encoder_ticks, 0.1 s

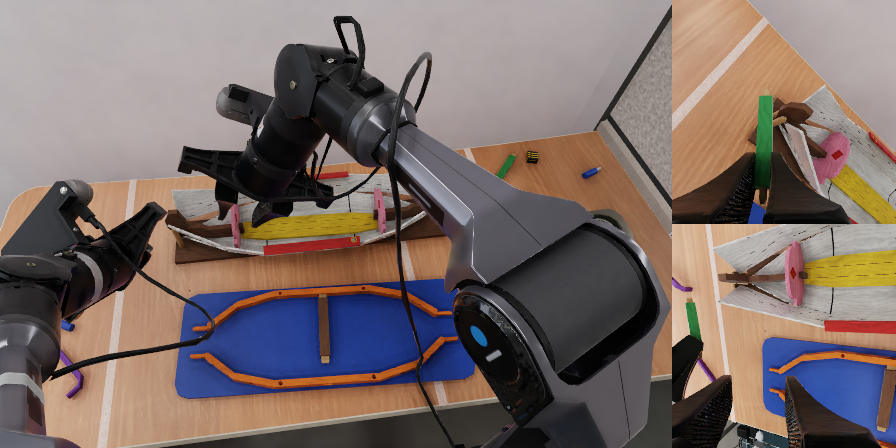R joints 25 96 -82 24 67 24, 306 78 193, 8 44 -89, -7 -89 -45, 34. L joints 29 74 -37 -48 31 23, 309 221 129, 66 -9 -75, 47 -73 50, 9. Camera -31 6 646, 56 -7 -83, -12 -99 0
2332,3138,1113,2316,2807,2323,34,2373,2895,1630,1506,2402,2308,9

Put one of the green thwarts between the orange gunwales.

2332,3138,1113,2316,2807,2323,35,2428,2777,1731,1313,2590,2408,0
